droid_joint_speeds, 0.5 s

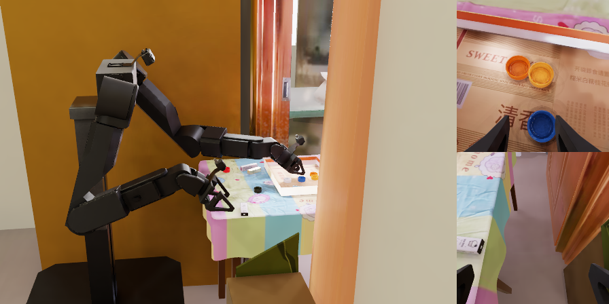R joints 18 11 -8 -128 -14 0 55, 332 -265 102, 83 1 -56, 1 -100 0, 99. L joints 43 7 -27 48 13 37 -42, 660 91 45, 72 17 -67, 22 -97 0, 40. Camera 150 -1693 791, 12 93 -34, 99 -13 0

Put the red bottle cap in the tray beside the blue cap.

[0.00, 0.00, 0.00, 0.00, 0.00, 0.00, 0.00, 0.01, -0.25, -0.23, -0.22, 0.66, -0.13, 0.34, -0.46, 0.59]
